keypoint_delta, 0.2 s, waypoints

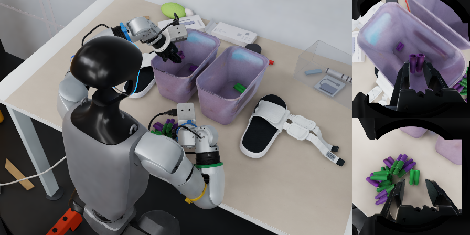R 26 885 749, -7 73 68, 100 0 9, 46. L 8 782 987, 56 79 25, 23 14 -96, 25. Camera 929, 0 74 68, 100 0 0

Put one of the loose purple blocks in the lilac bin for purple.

R500504503506500501495500500 L508506504493497533504503484
